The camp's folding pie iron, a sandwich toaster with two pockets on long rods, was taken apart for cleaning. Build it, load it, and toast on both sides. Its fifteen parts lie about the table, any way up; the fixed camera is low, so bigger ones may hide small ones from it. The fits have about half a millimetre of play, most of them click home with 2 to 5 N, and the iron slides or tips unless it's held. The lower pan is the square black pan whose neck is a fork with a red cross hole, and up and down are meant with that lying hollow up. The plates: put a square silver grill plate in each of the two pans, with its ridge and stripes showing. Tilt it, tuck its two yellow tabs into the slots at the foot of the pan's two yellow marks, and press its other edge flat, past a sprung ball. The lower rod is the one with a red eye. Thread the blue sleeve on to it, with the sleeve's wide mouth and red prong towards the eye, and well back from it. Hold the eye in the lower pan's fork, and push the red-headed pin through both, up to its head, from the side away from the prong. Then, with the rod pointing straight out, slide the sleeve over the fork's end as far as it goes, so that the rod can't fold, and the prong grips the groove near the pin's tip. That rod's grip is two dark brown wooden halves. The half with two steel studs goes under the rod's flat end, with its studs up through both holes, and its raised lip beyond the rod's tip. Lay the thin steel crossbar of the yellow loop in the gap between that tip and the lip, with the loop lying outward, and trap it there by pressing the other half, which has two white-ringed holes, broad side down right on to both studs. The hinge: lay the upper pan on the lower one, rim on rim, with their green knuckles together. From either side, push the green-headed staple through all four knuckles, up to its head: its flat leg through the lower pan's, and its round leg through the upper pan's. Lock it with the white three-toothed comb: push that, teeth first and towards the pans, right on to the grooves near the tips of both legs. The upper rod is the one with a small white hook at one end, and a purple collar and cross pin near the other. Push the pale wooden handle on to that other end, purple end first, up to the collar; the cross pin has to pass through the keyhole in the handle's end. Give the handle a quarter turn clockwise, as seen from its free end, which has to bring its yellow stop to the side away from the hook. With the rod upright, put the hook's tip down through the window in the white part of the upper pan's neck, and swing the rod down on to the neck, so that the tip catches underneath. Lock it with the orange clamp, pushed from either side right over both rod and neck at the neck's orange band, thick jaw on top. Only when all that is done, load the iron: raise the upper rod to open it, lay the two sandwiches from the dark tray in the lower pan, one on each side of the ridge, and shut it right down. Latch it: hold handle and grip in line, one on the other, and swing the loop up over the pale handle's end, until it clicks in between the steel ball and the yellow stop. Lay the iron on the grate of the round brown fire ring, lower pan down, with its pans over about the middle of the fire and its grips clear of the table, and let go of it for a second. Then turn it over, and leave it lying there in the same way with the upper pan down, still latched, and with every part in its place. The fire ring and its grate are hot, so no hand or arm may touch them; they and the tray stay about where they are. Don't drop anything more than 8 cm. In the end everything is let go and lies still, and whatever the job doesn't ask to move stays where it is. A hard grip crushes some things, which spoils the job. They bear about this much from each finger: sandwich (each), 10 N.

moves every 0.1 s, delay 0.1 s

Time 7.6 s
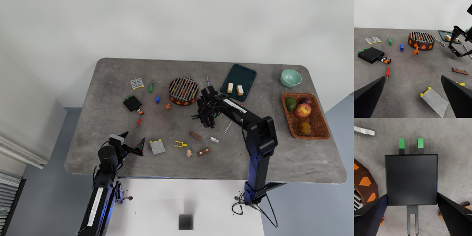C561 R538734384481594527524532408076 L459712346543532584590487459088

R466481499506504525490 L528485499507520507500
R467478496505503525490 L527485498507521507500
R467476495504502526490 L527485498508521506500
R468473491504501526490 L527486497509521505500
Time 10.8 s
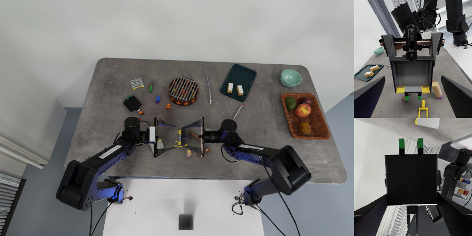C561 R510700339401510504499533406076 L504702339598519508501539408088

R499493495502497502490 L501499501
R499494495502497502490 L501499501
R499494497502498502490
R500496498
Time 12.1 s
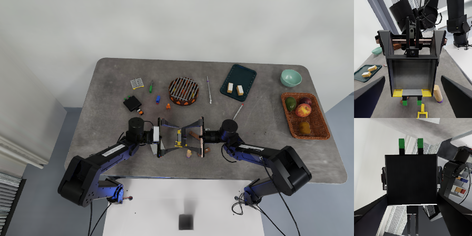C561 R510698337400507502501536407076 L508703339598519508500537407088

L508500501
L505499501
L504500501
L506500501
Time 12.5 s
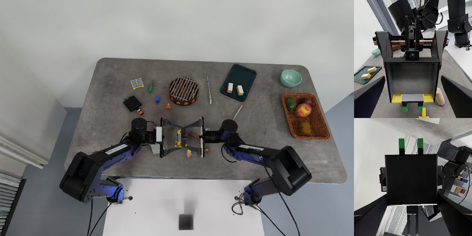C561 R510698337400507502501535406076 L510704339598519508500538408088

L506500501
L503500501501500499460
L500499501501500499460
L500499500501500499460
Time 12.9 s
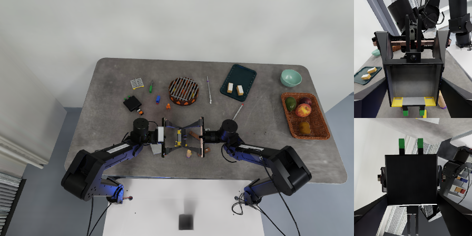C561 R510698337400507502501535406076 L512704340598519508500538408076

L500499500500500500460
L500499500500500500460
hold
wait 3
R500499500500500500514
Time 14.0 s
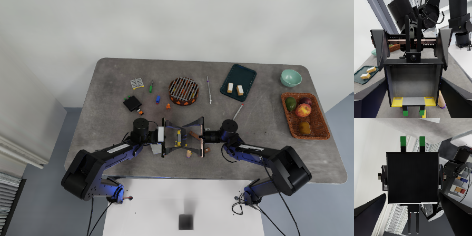C561 R510698337400507502501536407087 L512704339598519508500538407076

hold
hold
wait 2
R506500500
R512500500
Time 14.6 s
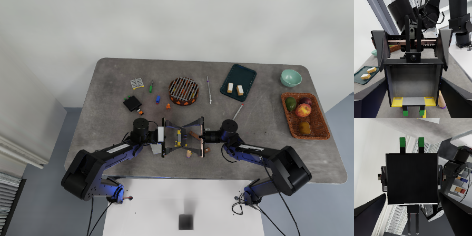C561 R510698337400507502501535406087 L512704339598519508500538407076

R515500499
R516500499
R516500503503502498500
R517500508507504497500
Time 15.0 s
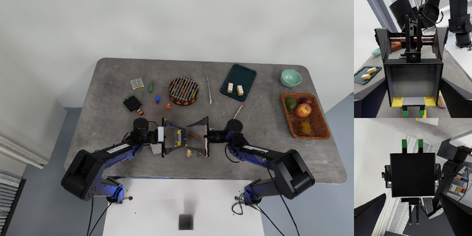C561 R515698338400507503500535407087 L512704340598519508500538408076

R516501515511506495500
R515502519515508494500
R515502522518509492500
R516502524519510491500
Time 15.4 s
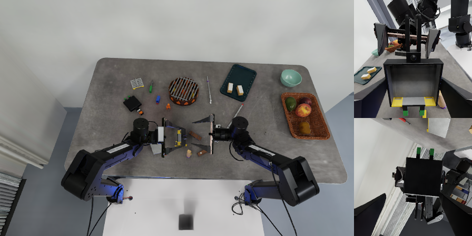C561 R521698343401512512495548412087 L512704340598519508500538408076

R517503524519510489500
R518503523519510488500
R519503521519509487500
R520503520518508486500
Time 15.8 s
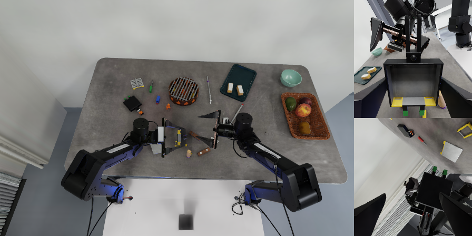C561 R528698351406521527493566426087 L512704340598519508500538408076

R520503517517506485500 L505500514497497504490
R519503515516505485500 L510499528493493509490
R515503511512504489500 L509503527492492509490
R516503510512504488500 L507513526489492512490
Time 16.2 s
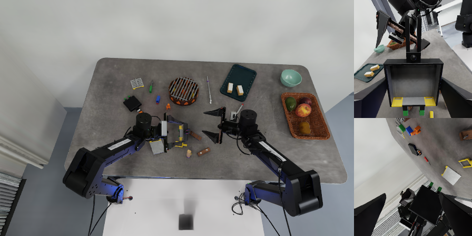C561 R535699357413530539500579439087 L514701346597523512503536407076

R519502511513504485500 L509519530488491514490
R515500509511503488500 L506516524491493512490
R508501505506501493500 L504520521491493513490
R503501502503500498500 L506522525489493516490
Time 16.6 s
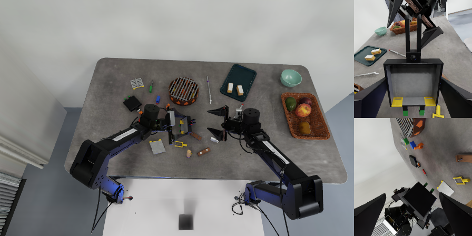C561 R540700360419537546509585449087 L517706356591538517507525404076

R502499501 L505526528489491519490
R501498501 L502529525488491520490
R500498501 L499530521488492521490
L497530519489493521490
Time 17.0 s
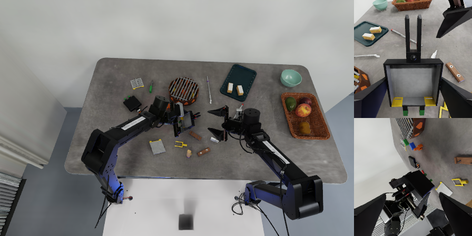C561 R540700360420537546510586450087 L520713366579559520513516402076

L494530514490494522490
L492529511490495522490
L490528508490496523490
L488527506490497523490
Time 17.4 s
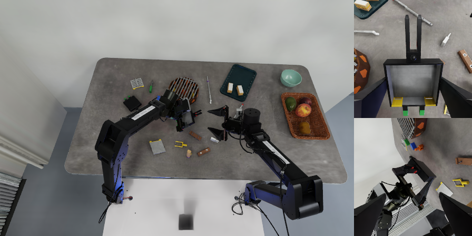C561 R540700360419536547510586451087 L519721373559578518518509402076

L485526502491498523490
L482524499491498524490
L480522497491499524490
L479521496491500524490
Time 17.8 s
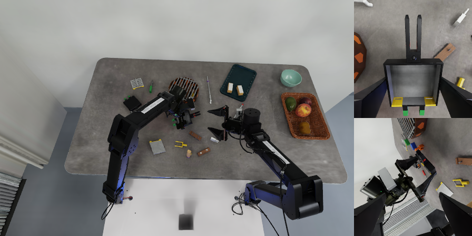C561 R540700360419536547510586451087 L515728376536593512519505402076

L477522494491501524490
L476523493491502525490
L482517492494502517490
L486517492495501511490
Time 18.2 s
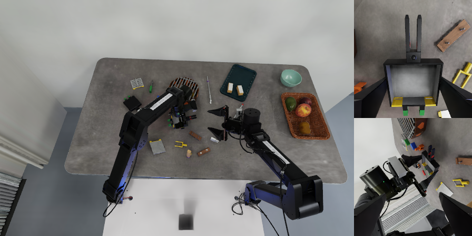C561 R540700360419536547510586451087 L508735376508600503517502401076

L491517494497501507490
L492520495497501506490
L493518495497501506490
L494515497497501505490
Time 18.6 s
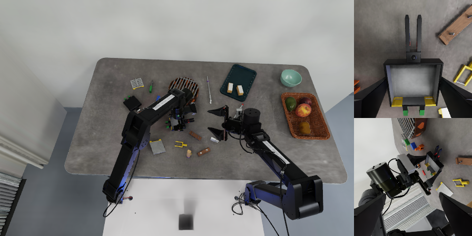C561 R540700360419536547510586451087 L507738375504600502517501401076

L494514496497501505490
L494513496498501504490
L494513496498501504490
L494513496497501504490
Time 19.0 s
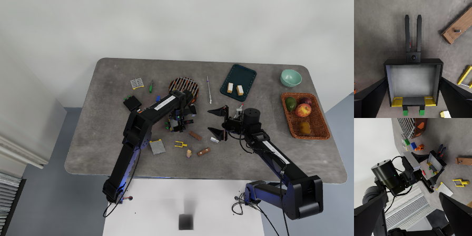C561 R540700360419536547510586451087 L506742375501600501516501401076

L495510496497501504490
L495508496498501504490
L495505496498501503490
L496505495498500503490
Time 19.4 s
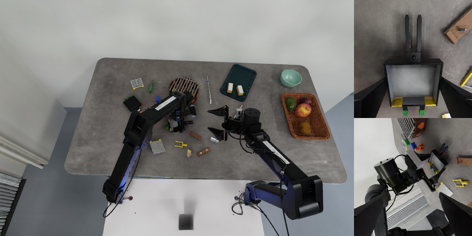C561 R540700360419536547510586451087 L506743375500600501516501401076

L496505495498500503490
L495505495498500503490
L496504496498500502490
L497503497
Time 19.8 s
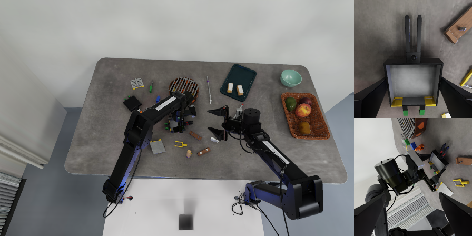C561 R540700360419536547510586451087 L505744375499600501515501401076

L498502499
hold
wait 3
L499503501
L499506501499500501490
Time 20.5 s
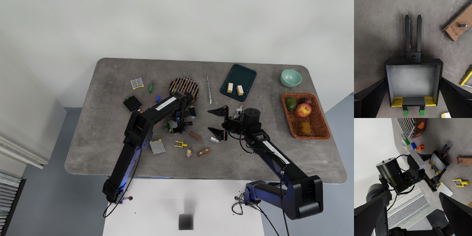C561 R540700360419536547510586451087 L505744374498600500515500401076

L499506501
L500505501
L500505501
L500504501
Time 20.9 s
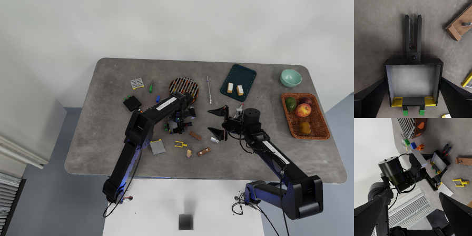C561 R540700360419536547510586451087 L504746374497600499515499401076

L500504501
L500504501
L500504501
L500504501
L500504501
L500503501
L500503501
L500503501
L500503501
L500503501
L500503501
L500503501
L500503500
L500503500
L500501500500500500514
L500500500
L500500500500500500510
hold
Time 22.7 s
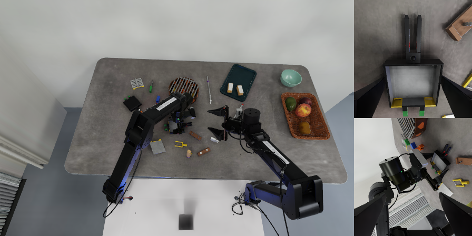C561 R540700360419536547510586451087 L505746374497600499515499401085

hold
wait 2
L499490502
L499481504501498500500
L497475509502495500460
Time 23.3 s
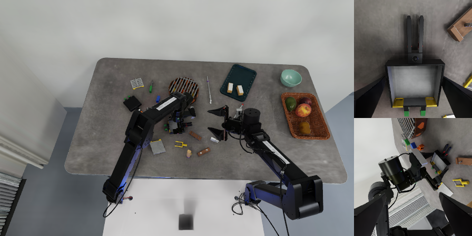C561 R540700360419536547510586451087 L504745375497600499516500401086

L496473513504492499460
L492473522506487498460
L489473528508483498460
L488474531509481498460
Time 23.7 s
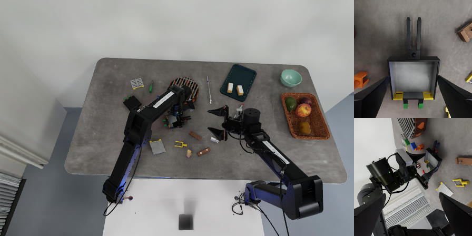C561 R540700360419536547510586451087 L503737382499600505527505404076

L487477531509480497490
L491484519505487498490
L490486520506487498490
L488485523507484497490
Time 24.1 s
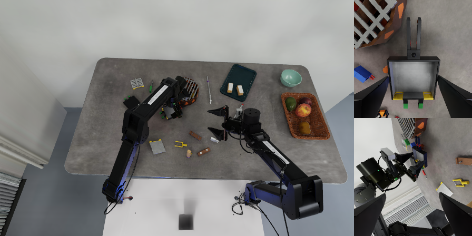C561 R540700360419536547510586451087 L498731392499599514545513412076

L484486531510480496490
L482488535511479496490
L481492535511479495490
L483494533511480495490
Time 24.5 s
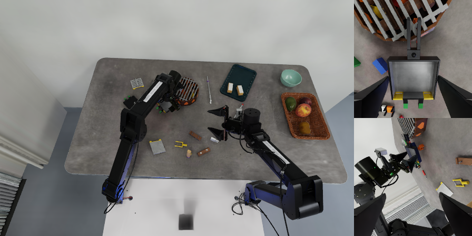C561 R540700360419536547510586451087 L491729403498597523565519426076

L481493533512480495490
L480493533512480495490
L477494532511479495490
L477493532512480494490
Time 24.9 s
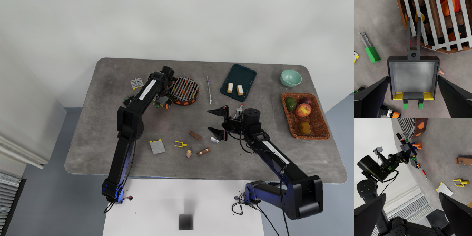C561 R540700360419536547510586451087 L483730414496594534581523446076

L477491532513480494490
L476489532513480494490
L474489531513480494490
L473490530513480494490
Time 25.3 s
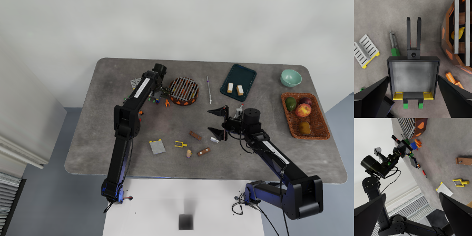C561 R540700360419536547510586451087 L472730425492589545594522473076

L473493530514480494490
L472496529514480493490
L471500528514481493490
L470501528514481493490
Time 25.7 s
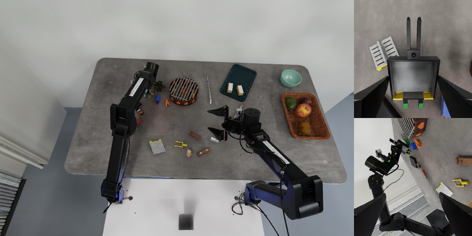C561 R540700360419536547510586451087 L463731434487584552598518495076

L481497520511487496490
L481500518510487496490
L480502517510487496490
L480502517510488496490
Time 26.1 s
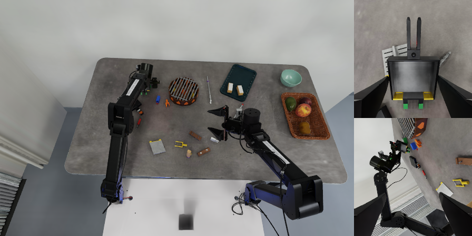C561 R540700360419536547510586451087 L455734440483579559598512514076

L480503514508490497490
L483505512506491498490
L485506510504493499490
L487507507503494500490
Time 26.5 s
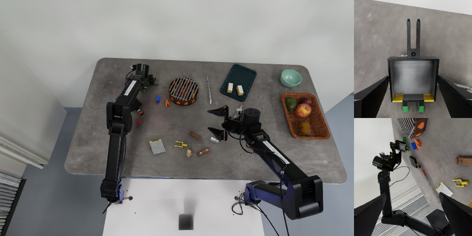C561 R540700360419536547510586451087 L449735445480574564597505524076

L488507504502494500490
L488507503501495500490
L488508503501495501490
L488508503501495501490
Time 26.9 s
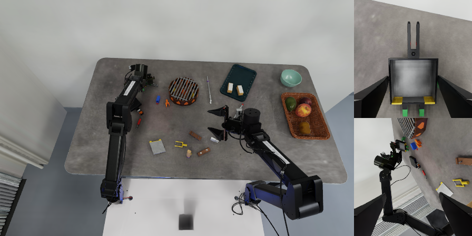C561 R540700360419536547510586451087 L447736448479572566596502529076

L488508502501495501490
L490509500499496500490
L492509499498497500490
L494509497497498500490
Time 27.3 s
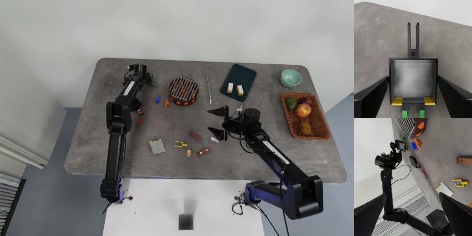C561 R540700360419536547510586451087 L445736450477570568595501532076

L496509495497498500490
L496509495497499500490
L496509495497499500490
L497508495497499501490
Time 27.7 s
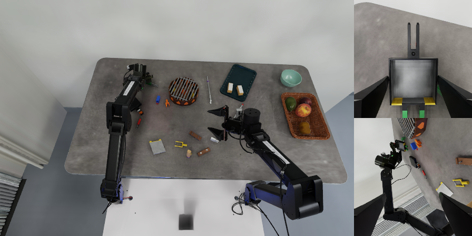C561 R540700360419536547510586451087 L445736450477569568595500532076

L497509495497499501490
L496509495497499501490
L497507496
L497507496
L497508496497499500490
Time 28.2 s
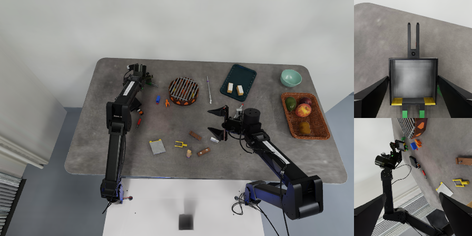C561 R540700360419536547510586451087 L445736450476569568595500532076

L497507496
L497506496
L498506496
L498506496
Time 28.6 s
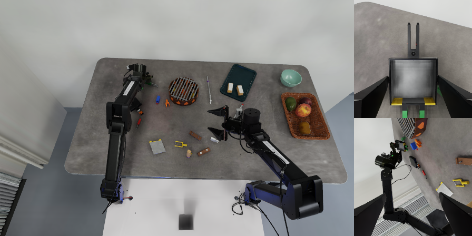C561 R540700360419536547510586451087 L444736450476569568594500533076

L498506497
L498506497
L498505497
L498505497
L498506497
L498505497
L499505497
L499505497
L499505497
L499505497
L499505497
L499505497
L499505497
L499502497
L499499497
L499496497
L501493498
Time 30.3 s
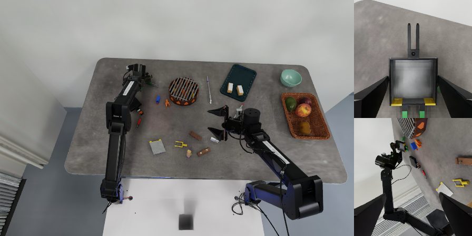C561 R540700360419536547510586451087 L443737449476571566594500534076

L504483498
L505474498
L506466498503501501490
L508458501505501500490
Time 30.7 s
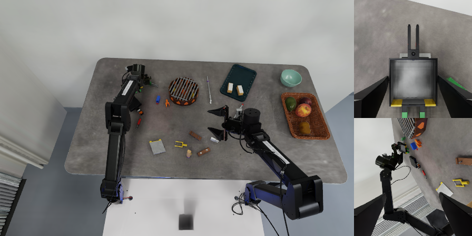C561 R540700360419536547510586451087 L442738445474575561594504535076

L509449505508501500490
L510442508511501499490
L510448511512502499490
L509458513512501499490
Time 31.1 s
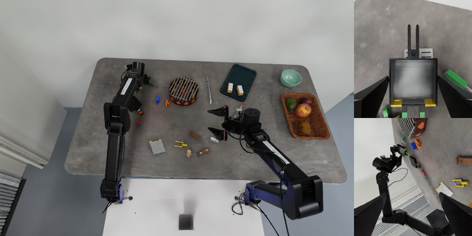C561 R540700360419536547510586451087 L442733442474577557594507534076

L509465513511501499490
L509466513511501499490
L509466514511501499490
L509466514511501499490
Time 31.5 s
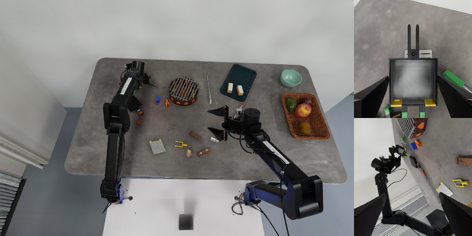C561 R540700360419536547510586451087 L442731442474577558594506534076

L507471511509501499490
L504482507506501499490
L501493503
hold
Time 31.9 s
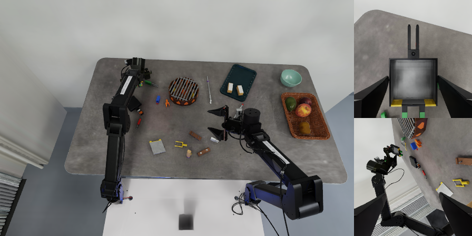C561 R540700360419536547510586451087 L444723445475572565594502534076

hold
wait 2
L513500494497507502490
L525500488493514503490
L535500483491519504490
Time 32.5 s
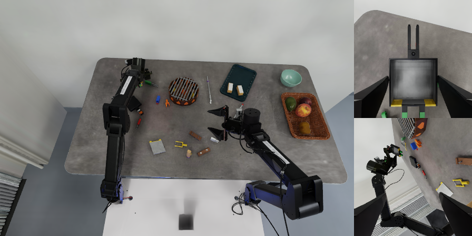C561 R540700360419536547510586451087 L446723444477573565595504530076

L538500480490521504490
L535501478490521505490
L533502477490520505490
L532503475490521504490
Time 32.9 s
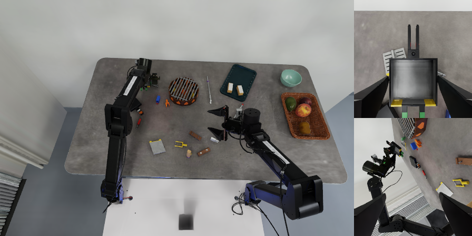C561 R540700360419536547510586451087 L459722437489579561599511504076

L532504474491521504490
L531504473491521504490
L531504473492521504490
L531505471492522503490
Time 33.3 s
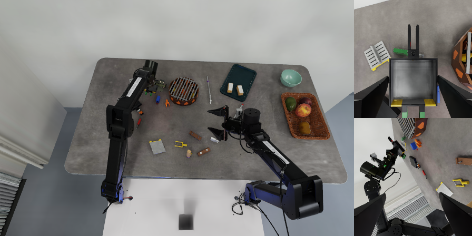C561 R540700360419536547510586451087 L470723428499584554596515478076

L530505470492522503490
L529504469492522502490
L528504467492522502490
L527504466492522502490
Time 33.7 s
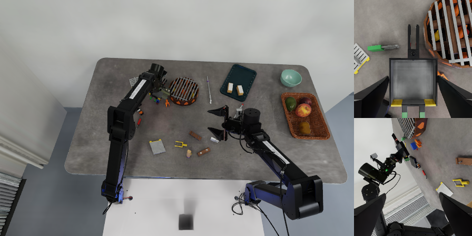C561 R540700360419536547510586451087 L480724418509589545586516452076

L526504465493522502490
L525504464493522501490
L525504463493523500490
L524506463493523500490
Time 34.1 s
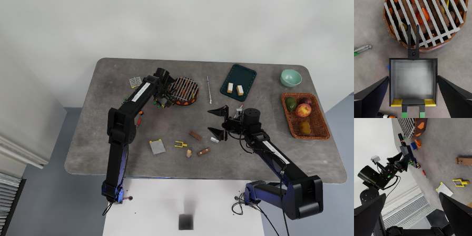C561 R540700360419536547510586451087 L489724406517592535570513430076

L523509462493522500490
L516507474495515499490
L514510474495514499490
L515513470495516499490
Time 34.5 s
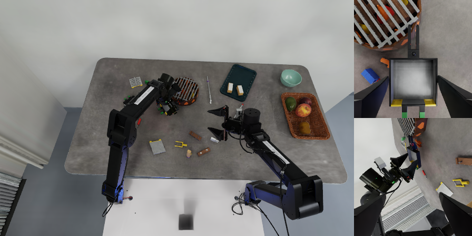C561 R540700360419536547510586451087 L496727395523594524552509415076

L514512474495514499490
L516512473495515497490
L512514474496514497490
L512515473496514498490
